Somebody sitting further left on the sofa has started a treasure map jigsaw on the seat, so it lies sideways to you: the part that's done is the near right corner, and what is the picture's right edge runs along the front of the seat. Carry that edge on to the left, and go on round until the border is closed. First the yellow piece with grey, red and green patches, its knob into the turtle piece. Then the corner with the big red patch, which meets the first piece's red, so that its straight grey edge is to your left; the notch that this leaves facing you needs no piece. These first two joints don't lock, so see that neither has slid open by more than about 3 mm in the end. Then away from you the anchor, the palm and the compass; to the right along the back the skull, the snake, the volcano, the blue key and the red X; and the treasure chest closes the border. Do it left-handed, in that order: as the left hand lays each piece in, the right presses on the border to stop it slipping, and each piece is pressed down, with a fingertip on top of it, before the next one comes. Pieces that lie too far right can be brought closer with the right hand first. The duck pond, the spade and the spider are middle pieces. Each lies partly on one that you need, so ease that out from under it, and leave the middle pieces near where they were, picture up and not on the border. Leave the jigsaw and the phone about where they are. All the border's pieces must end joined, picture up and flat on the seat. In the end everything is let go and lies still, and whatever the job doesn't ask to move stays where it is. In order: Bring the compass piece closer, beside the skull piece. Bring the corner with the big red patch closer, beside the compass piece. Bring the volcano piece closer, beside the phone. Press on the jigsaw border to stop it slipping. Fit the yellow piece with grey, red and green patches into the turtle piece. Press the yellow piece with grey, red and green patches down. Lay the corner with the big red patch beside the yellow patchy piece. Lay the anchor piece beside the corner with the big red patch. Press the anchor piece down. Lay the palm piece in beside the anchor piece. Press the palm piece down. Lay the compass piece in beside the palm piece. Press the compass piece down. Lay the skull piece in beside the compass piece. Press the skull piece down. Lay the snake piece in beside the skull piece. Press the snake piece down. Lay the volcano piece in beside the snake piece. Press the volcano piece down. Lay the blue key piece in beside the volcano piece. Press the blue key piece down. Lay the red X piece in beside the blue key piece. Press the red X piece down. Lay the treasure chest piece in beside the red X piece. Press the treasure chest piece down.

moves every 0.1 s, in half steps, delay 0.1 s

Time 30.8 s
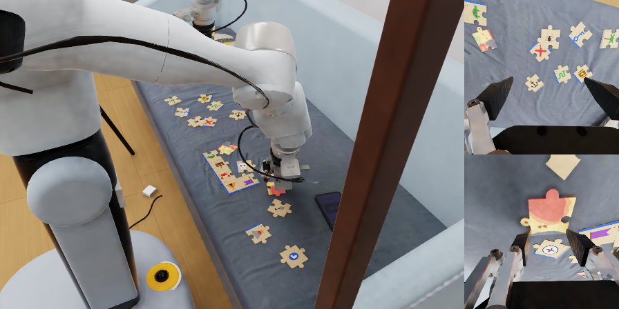C540 R527703465497593537400500491050e509565380 L472660547500600500443500582098e427511525

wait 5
R500500500500500500514
R500500500500500500513
R500500500500500500510
hold
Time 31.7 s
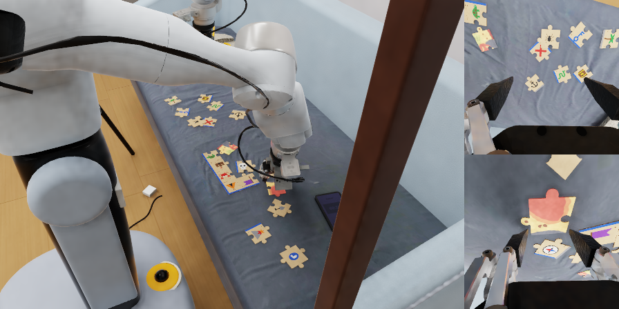C540 R527703465497593537400500491060e509565380 L472660547500600500443500582098e427511525

hold
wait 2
R500492500
R500482500
R493470479502494501500
